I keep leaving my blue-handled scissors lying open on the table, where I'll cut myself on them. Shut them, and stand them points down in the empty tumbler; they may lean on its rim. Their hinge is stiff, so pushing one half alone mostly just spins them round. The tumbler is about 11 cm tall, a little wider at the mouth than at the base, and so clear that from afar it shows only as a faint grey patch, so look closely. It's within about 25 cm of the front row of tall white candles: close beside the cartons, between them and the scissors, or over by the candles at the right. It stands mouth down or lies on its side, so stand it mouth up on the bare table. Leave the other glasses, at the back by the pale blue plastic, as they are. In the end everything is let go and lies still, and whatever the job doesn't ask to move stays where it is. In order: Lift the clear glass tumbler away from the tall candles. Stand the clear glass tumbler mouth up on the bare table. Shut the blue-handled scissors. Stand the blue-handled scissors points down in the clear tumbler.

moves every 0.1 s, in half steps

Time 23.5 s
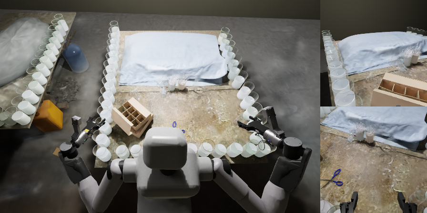C559 R615709355469557576593501536070e615720244 L400745377536530588593496464070e418751253

R505516510
R511530519500504502500
R530564536503518508500
R547590549505532512500e473538492
R551600551505540514500e467546492
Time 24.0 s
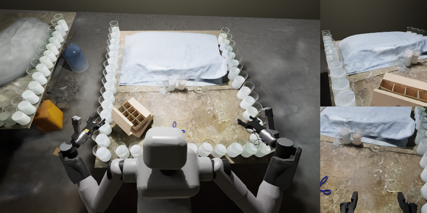C559 R623723363481554582598505520070e612726244 L400745377536530588593496464070e418751253

R555604545501544514500
R553596543503546512500
R553592545505546510500
R553592547503544508500e476556530
R555594549498544504500e486544537
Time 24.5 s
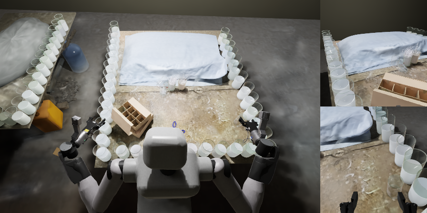C559 R640748374514553584597510477070e604742250 L400745377536530588593496464070e418751253

R559606550490542499500
R558608556488540499500
R548606565482534497500
R537600572478528497500e525526601
R512566563486516499500e525508575
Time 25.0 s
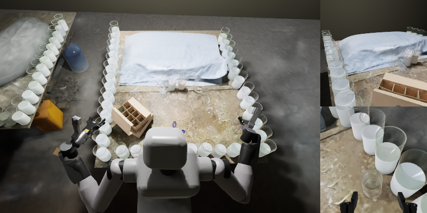C559 R654774387541563566584501446070e605752268 L400745377536530588593496464070e418751253

R497538548494506498500
R494516524
R497506508
hold
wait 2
R502504504
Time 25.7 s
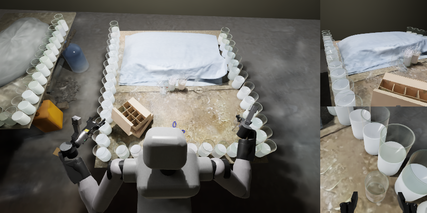C559 R653778392542564564584500445070e607752273 L400745377536530588593496464070e418751253

R504508506
R507516510
R509522513
R511528515e515490509
R511530517e515490511
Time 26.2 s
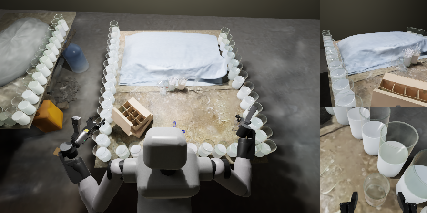C559 R655783395542564564583500445070e608751275 L400745377536530588593496464070e418751253

R511530517
R511530517
R511530517
R511530517
R511530517
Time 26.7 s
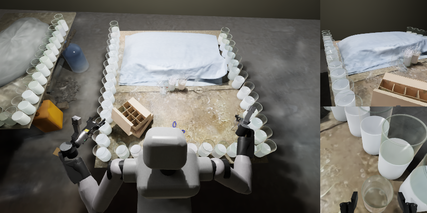C559 R657790398542564564584500445070e610751278 L400745377536530588593496464070e418751253

R511528517
R511528515
R511526515
R507518512
R505512508
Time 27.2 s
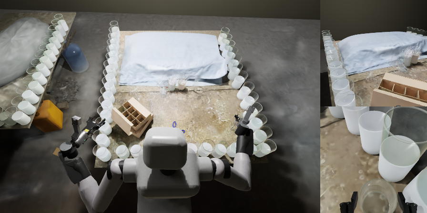C559 R660797402542564564584500445070e610751282 L400745377536530588593496464070e418751253

R502504506500500500476
R502502502500500500476
R500498502500500500483
R500498500500500500487
R500498500500500500487
R502498500500500500487
R500492500
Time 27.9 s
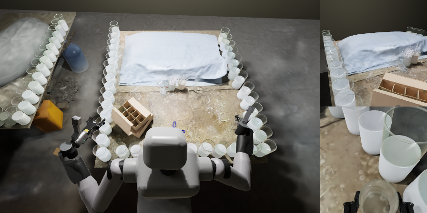C559 R660797402542565564584500445060e610751283 L400745377536530588593496464070e418751253

R498484500
R471466510494492494490
R445452518487484487490
R422456527481472479490
R414470528472466474490
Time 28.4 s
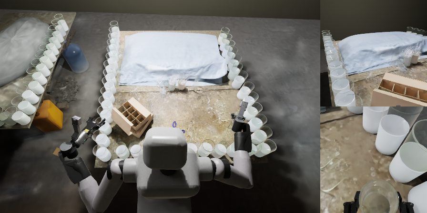C559 R649791404541569560589485458060e613748285 L400745377536530588593496464070e418751253

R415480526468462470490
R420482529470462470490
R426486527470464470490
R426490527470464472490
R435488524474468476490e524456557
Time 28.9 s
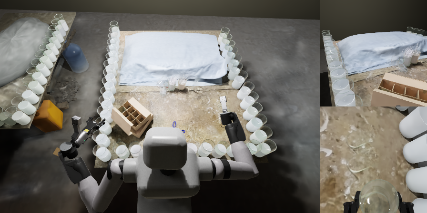C559 R629790409540576552589455496060e618741297 L400745377536530588593496464070e418751253

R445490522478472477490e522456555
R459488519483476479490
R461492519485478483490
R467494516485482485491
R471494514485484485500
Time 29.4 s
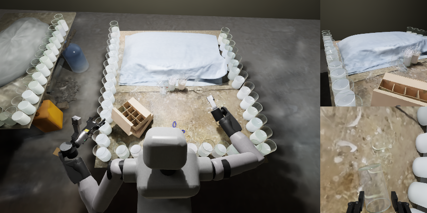C559 R618791412542578547580444521047e623729309 L400745377536530588593496464070e418751253

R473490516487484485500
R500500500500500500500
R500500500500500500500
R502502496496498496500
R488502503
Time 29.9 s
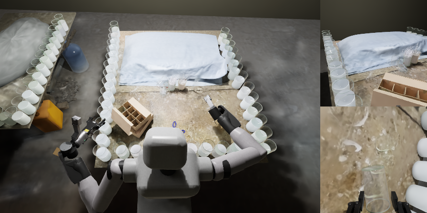C559 R616791412543578545577442527047e624723314 L400745377536530588593496464070e418751253

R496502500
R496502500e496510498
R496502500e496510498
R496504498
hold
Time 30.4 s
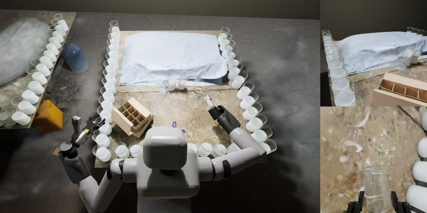C559 R615791412543578545577442527047e624724314 L400745377536530588593496464070e418751253

hold
hold
hold
hold
R506500498500498502524
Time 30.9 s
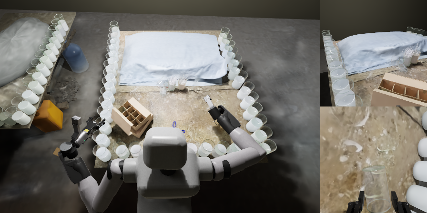C559 R615791412542579545577443527050e624723313 L400745377536530588593496464070e418751253

R514502493502496506524
R523500488505490516516
R527498484506486524500
R537494482508484528500
R535492482508482532500
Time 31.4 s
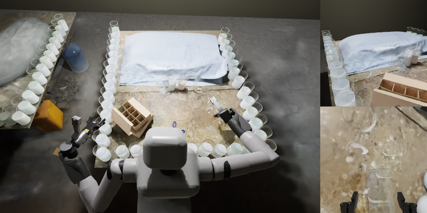C559 R618791411518582554584459535069e631712303 L400745377536530588593496464070e418751253

R540496475506482536500
R545498477505482540500
R550500475500486538500
R550500475496488538500
R556508470486492529500
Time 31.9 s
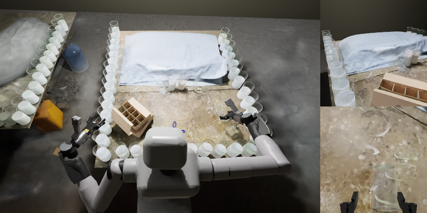C559 R625790405479581554587491549069e633704296 L400745377536530588593496464070e418751253

R568514470477496518500
R551518483482500507500
R540520493490502499500
R516514495
R504506500
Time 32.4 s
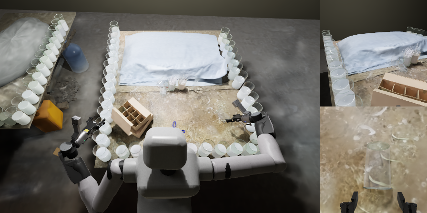C559 R635794400475586544587500550069e632707299 L400745377536530588593496464070e418751253

hold
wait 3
R500506502
R498510506
R495520512
R491528517
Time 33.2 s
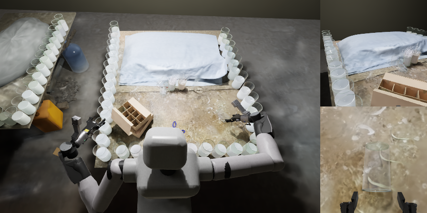C559 R635797402475586544587500550069e632709301 L400745377536530588593496464070e418751253

R489534519
R489536519
R489536519
R487536521
R487534521
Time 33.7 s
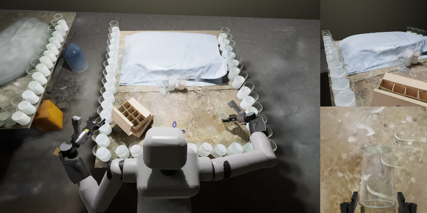C559 R632806406475586544587500550069e629716307 L400745377536530588593496464070e418751253

R487532519
R493524512
R495514508
R498506506502500500476
R498502504502500500476
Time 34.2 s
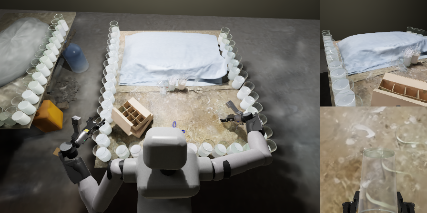C559 R631810409475586544587500550063e627719310 L400745377536530588593496464070e418751253

R500500500500500500483
R500500500500500500483
R500500500500500500483
hold
R500494500
R498486500
R488462507501492490490
R481440513503484480490
R473440520506472470490
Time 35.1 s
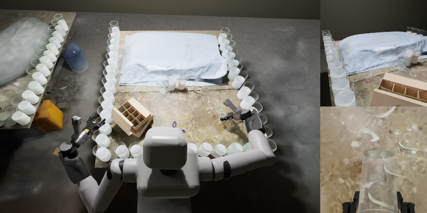C559 R628804410480589542582491557063e629716308 L400745377536530588593496464070e418751253

R473452520508466461490
R471462518505464458490
R469466518505464458490
R469470520507462459490
R471474518508462461490
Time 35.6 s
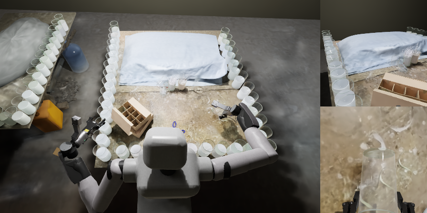C559 R622797414502590543550462578063e629712309 L400745377536530588593496464070e418751253

R473478516506464462490
R471480514503464460490e496508506
R467482516503462460490e495512508
R463484516504460462490
R467488514504460462490
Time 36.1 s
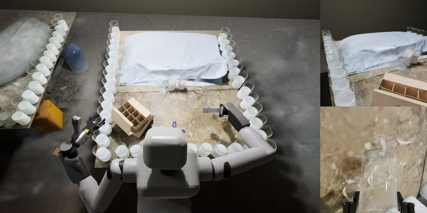C559 R618793417518586548509449586063e628713311 L400745377536530588593496464070e418751253

R467486514504460462490
R467488514502462462490
R467488516502462462490
R465490516501460460490
R467492514501460460490
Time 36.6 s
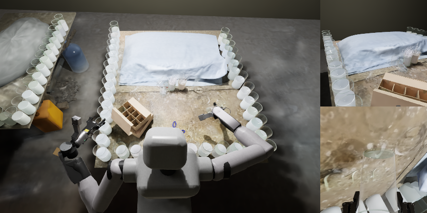C559 R611790421531574559457455578063e627714315 L400745377536530588593496464070e418751253

R467494514502462462490
R467494514501464460490
R467496514501462460490e491516513
R463498514499462460490e491518511
R467504512499464460490
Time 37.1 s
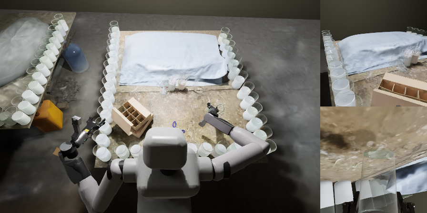C559 R604789425535561571420479557063e624716318 L400745377536530588593496464070e418751253

R461506517499464458490
R459518517500470464490
R457524521500476472490
R471530514499488486490
R485530509
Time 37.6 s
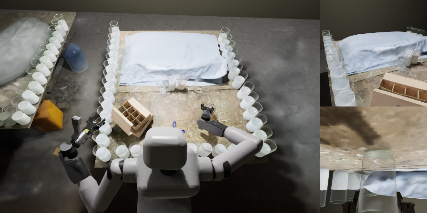C559 R596794428533553578408499539063e620720323 L400745377536530588593496464070e418751253

R494520504
R498514502
R500504502
hold
hold
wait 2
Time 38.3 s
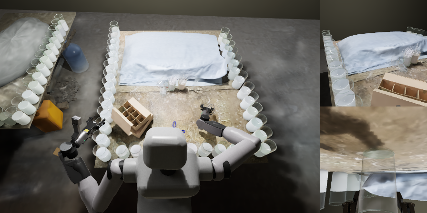C559 R595796429533553578408499539063e619721324 L400745377536530588593496464070e418751253

R500502498500500500514
R500502498500500500508
R498498496498500500507
R498490498
R495472492
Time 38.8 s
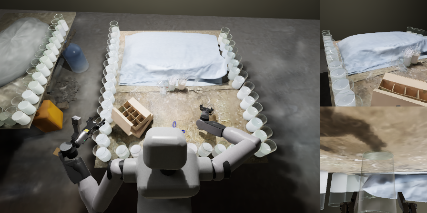C559 R594796428533554578408500539070e620721324 L400745377536530588593496464070e418751253

R497458486
R491436481
R488420475
R491430481
R495450488
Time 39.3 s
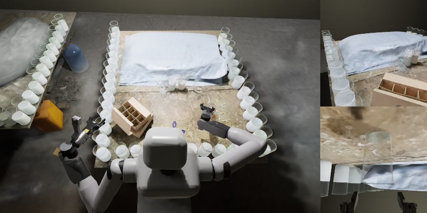C559 R592783422533554577408500539070e624716320 L400745377536530588593496464070e418751253

R498474496
R500486500
R502492502
R502494502
R502494502
R502494502
R502494502
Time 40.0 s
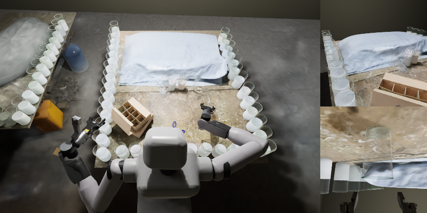C559 R592781422533554578408500539070e624715319 L400745377536530588593496464070e418751253

hold
hold
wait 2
R492492495496502502500
R483484491490502505500
R459484481477504514500
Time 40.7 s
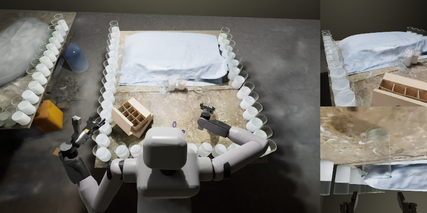C559 R590780419533560573409500542070e624714320 L400745377536530588593496464070e418751253

R440490470465510520500
R422494467463510524500
R418500467462508527500
R424508467462508527500
R428510471464510526500
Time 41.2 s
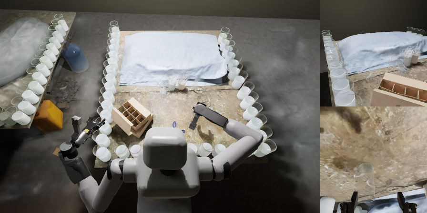C559 R572782408521588542414497551070e619713329 L400745377536530588593496464070e418751253

R426518467462510527500
R426518465462510525500
R423520463462512525500
R421526461460512527500
R419532459460512527500
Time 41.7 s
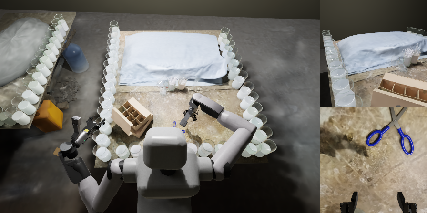C559 R552788397499600505421496561070e611710339 L400745377536530588593496464070e418751253

R419538455460512527500
R419548451460512527500
R419554451462514527500
R442546464473510518500e469512520
R464540476485506511500e479496517
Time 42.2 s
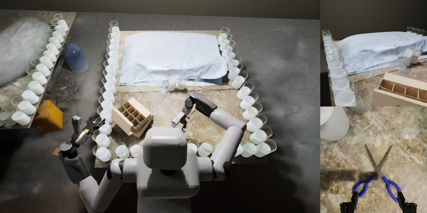C559 R534798386476594477428499569070e602715345 L400745377536530588593496464070e418751253

R492522495
R500508500
hold
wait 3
R498508498
R496514498
